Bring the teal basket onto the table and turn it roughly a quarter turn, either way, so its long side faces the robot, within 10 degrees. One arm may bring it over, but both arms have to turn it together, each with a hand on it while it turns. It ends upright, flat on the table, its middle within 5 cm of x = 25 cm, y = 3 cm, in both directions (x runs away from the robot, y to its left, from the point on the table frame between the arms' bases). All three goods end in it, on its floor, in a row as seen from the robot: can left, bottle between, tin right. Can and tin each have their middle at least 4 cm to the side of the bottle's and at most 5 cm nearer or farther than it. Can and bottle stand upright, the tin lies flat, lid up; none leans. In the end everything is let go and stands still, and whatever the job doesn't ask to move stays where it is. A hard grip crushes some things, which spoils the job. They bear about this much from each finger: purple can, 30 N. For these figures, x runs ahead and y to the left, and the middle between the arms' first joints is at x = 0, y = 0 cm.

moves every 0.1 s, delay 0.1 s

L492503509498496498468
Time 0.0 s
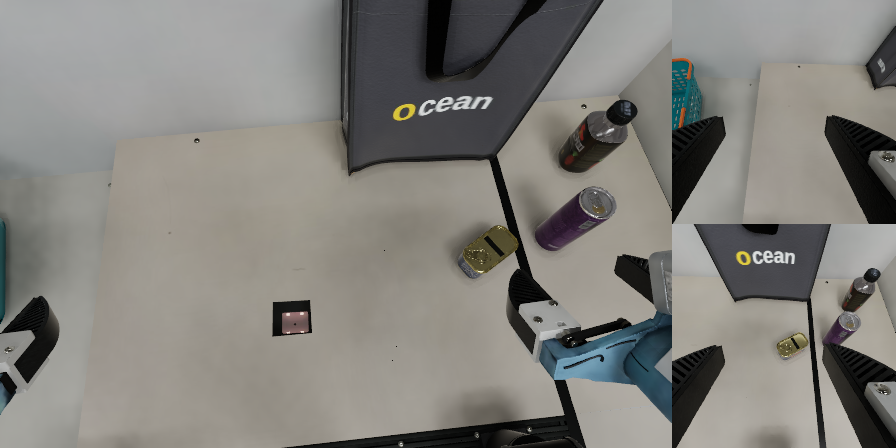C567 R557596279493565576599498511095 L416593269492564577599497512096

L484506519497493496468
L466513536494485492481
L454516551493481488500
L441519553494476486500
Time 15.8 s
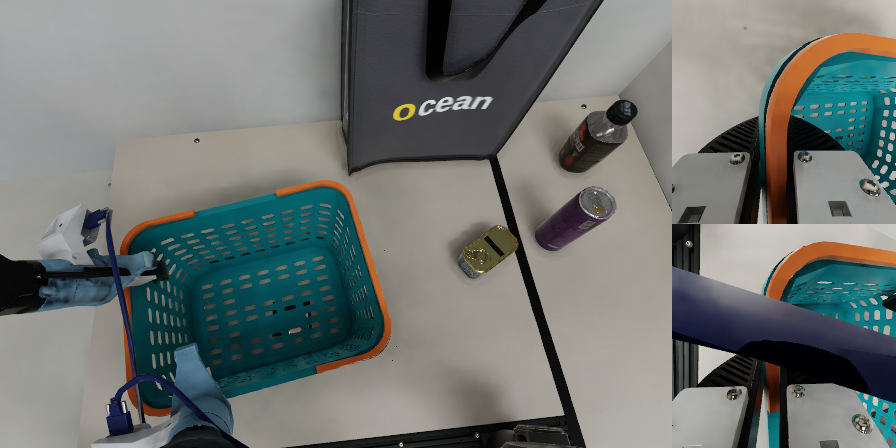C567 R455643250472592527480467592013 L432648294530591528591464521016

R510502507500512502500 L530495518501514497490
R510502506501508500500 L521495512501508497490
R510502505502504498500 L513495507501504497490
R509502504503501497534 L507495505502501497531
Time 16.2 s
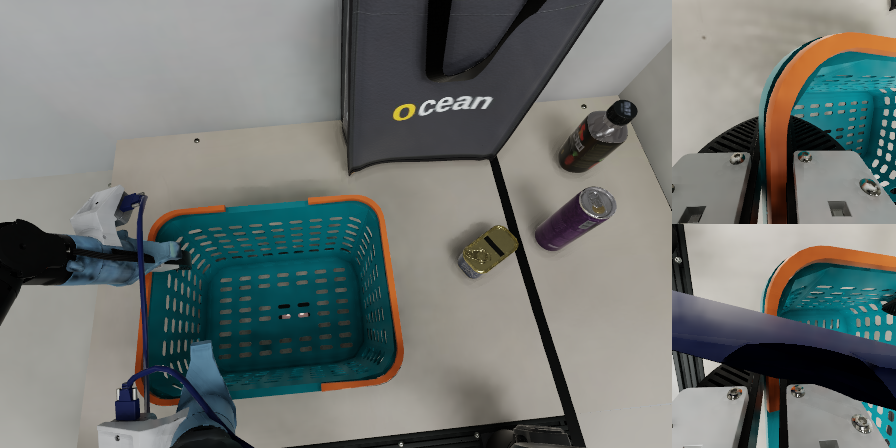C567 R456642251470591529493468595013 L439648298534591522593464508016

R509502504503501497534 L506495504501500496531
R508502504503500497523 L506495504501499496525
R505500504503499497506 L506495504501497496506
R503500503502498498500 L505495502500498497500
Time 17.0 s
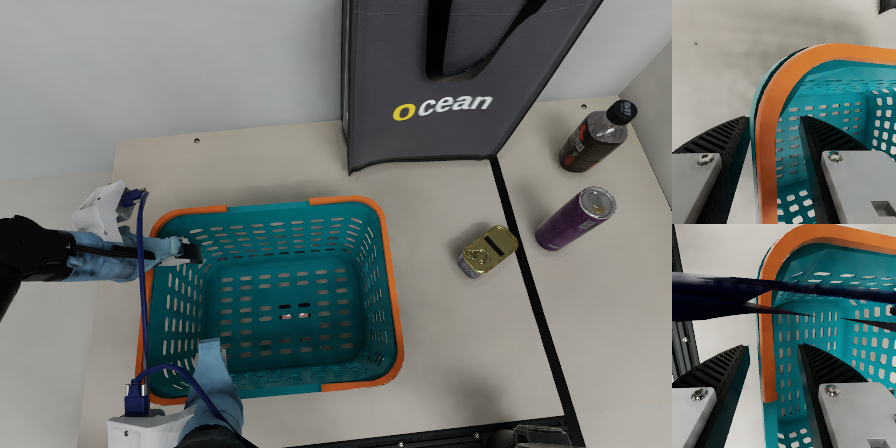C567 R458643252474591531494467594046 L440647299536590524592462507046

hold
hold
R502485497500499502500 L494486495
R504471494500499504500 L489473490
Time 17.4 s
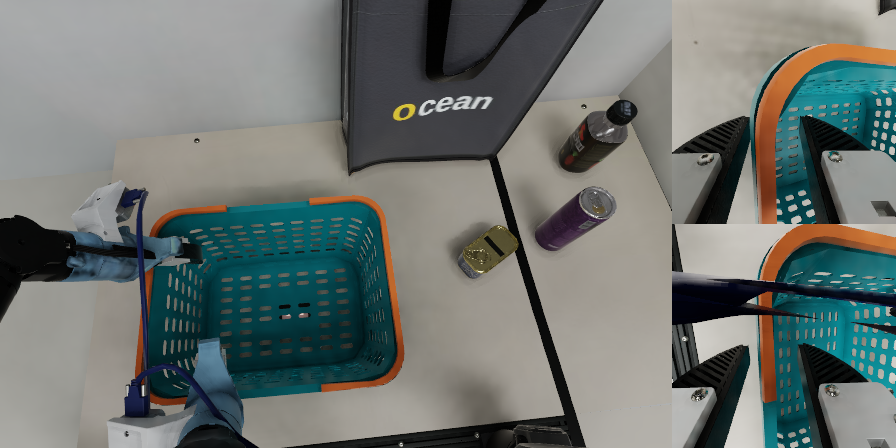C567 R459643252473591531493466594046 L440647299536590523592461507046

R511447495500499514540 L479450482509496503500
R515429496500499523540 L471434476518493506500
R524436521498513521527 L463432463524492515540
R529450546495526514508 L458439452524493522540
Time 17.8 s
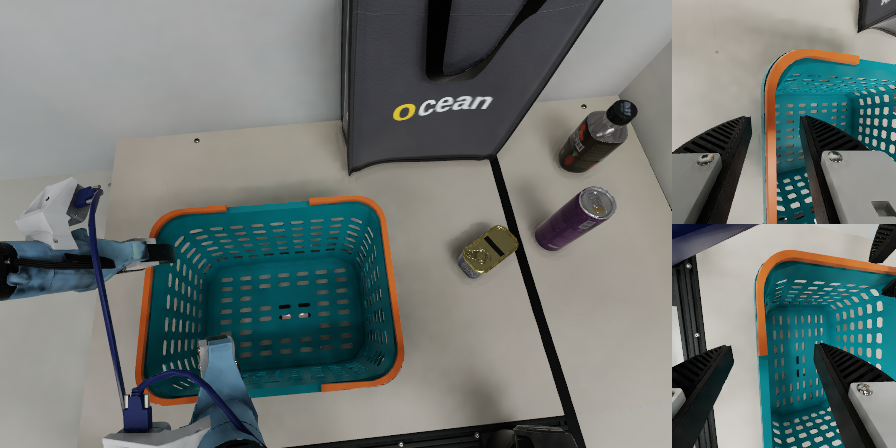C567 R463626251460586531497465594081 L434630294533587536592462507052

R534470566493535517500 L456450443521493528536
R538480573493537523500 L456456441519492530517
R543484571494538528500 L462466451515493526507
R545485570494538529500 L469475462512493520500
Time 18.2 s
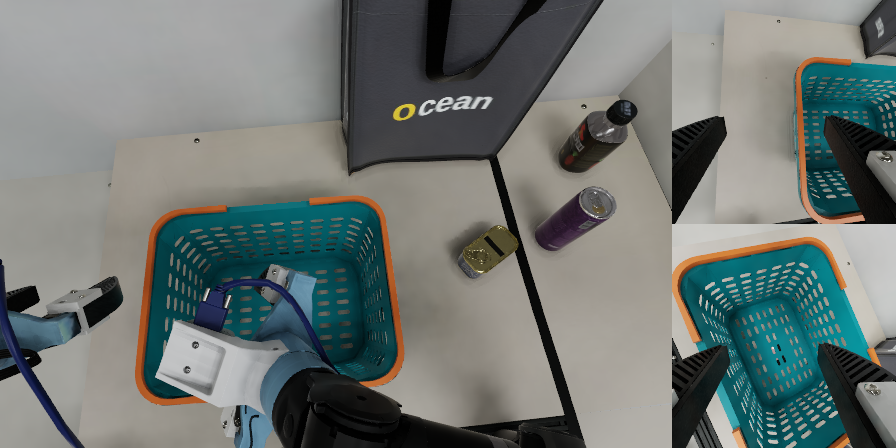C567 R478615273456578544543475587085 L420609275504578563599489507094

R551488566493540525500 L481488479506496512500
R556490562492541522500 L489497490502498507500
R562494554490542520500 L494501496500500504500
R565497549489543519500 L495502499500500503500
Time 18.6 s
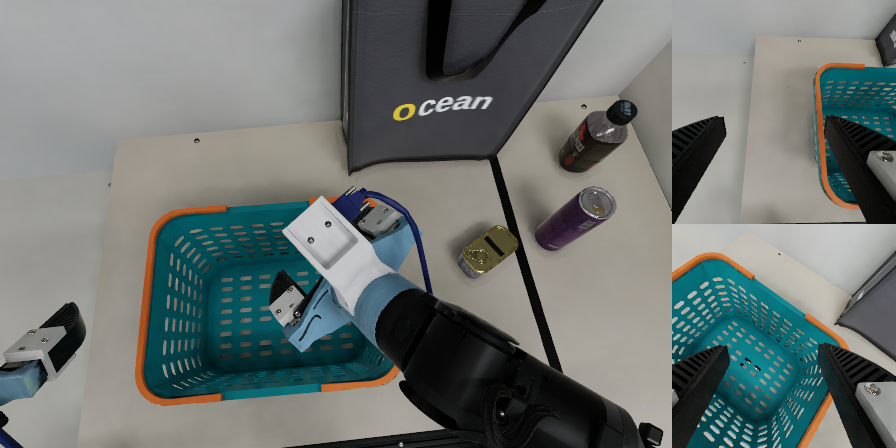C567 R495612292461571558578492562085 L416605270496573568599496510095

R568501540489543519500 L495502499
R570505533488543518500 L497502499
R569517524486543515500 L497501500
R568528517483543512500 L498500501
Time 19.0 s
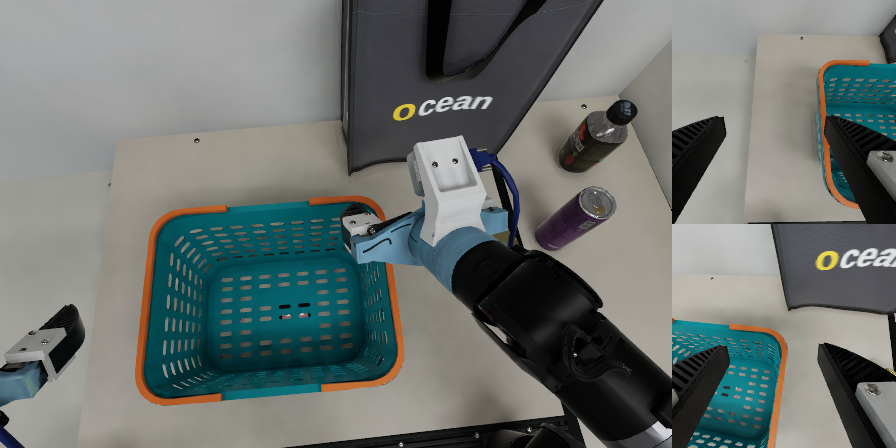C567 R522612307481572566598515511085 L415606270495574567599498510095

R564542509479542509500 L498499501
R561551505476542507500 L498499501
R556561501474541505500 L499499501
R554566497472540503500
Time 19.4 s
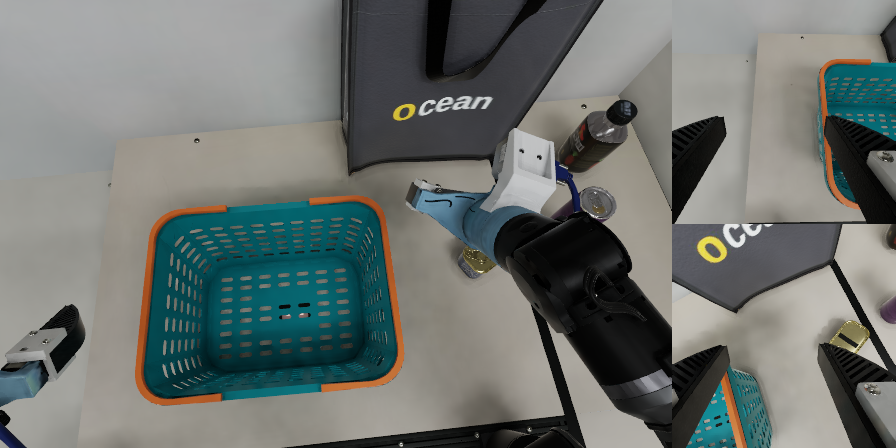C567 R541623309501583556592521468085 L415607270494574567599498510095

R551569494472539503500
R548569493471538502500
R537557493476531502500
R527544494482524502500
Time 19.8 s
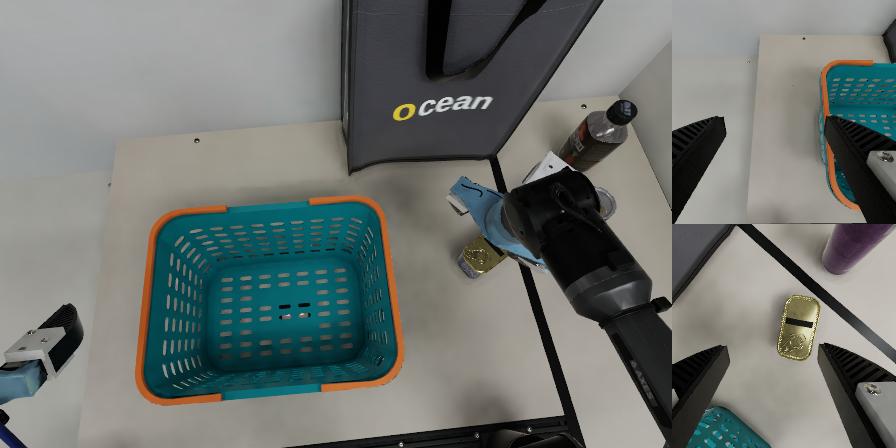C567 R561647307518596520566503425085 L414606270493574567599499511095

R513523498490514502500
R505509500496508502500
R500503501499504502500
R498501501499503502500
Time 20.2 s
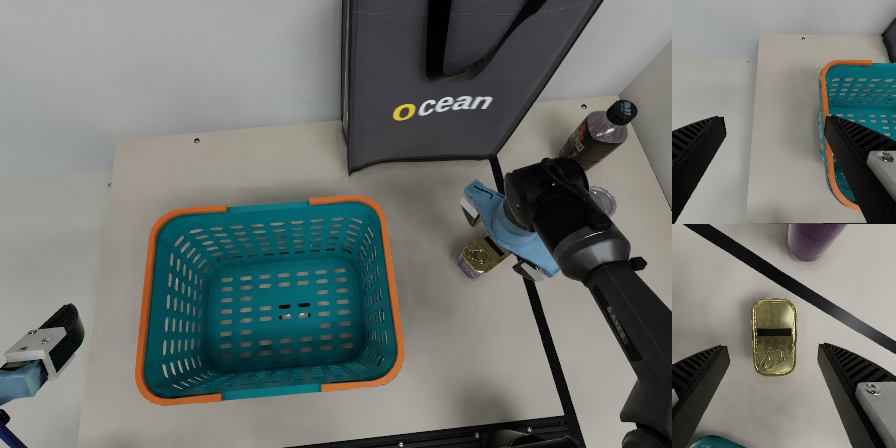C567 R564653306519598511559498419085 L415606270494574567599499510095

R498501501499502502500
R498501501499502502500
hold
hold
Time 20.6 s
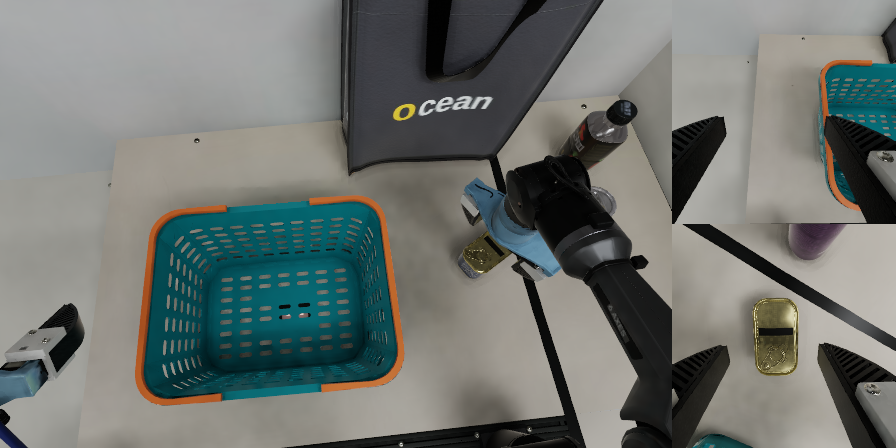C567 R564653306518598511558499419085 L415606270494574567599499511095

hold
hold
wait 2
R501512500
R501524500
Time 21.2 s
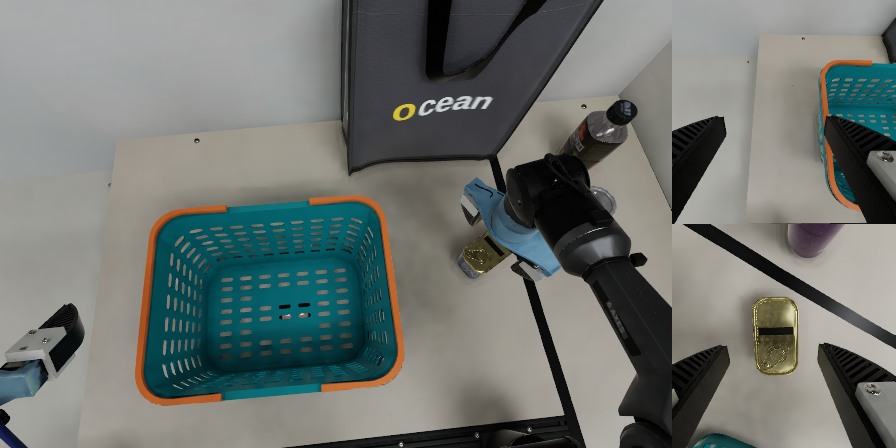C567 R564653306517598510557498418085 L415606270494574567599499511095

R502537500
R502544502
R502540503
R503534504
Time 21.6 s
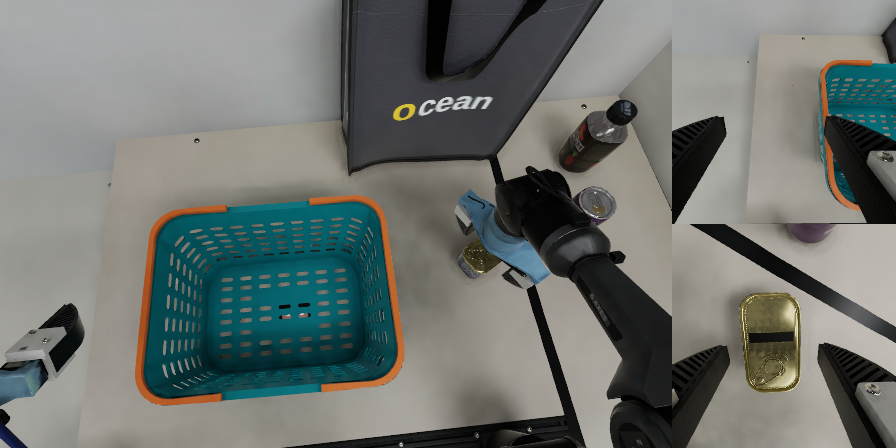C567 R564666305516598508556497417085 L415606270494574567599499511095

R503520504501499499460
R503510503501499499460
R503503502501498499460
R503502502501498499460
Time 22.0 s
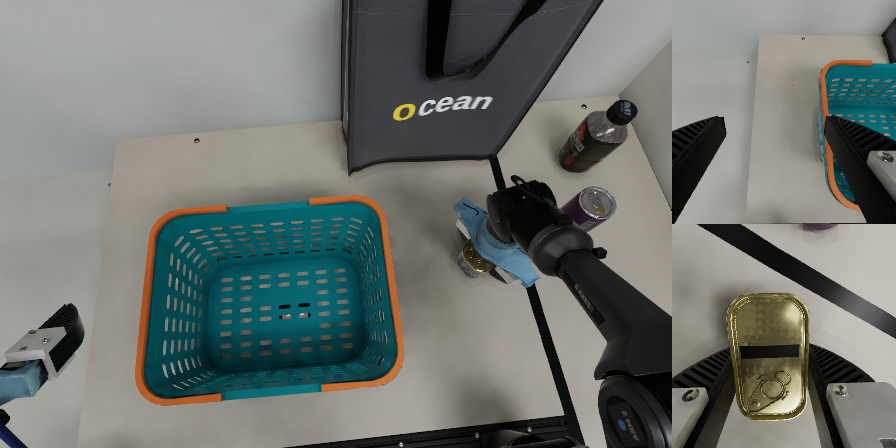C567 R564670306516598508556498417054 L415606270494574567599499511095

R503502501501498499460
R503502501501499499460
R502492501
R502481501
R502466501
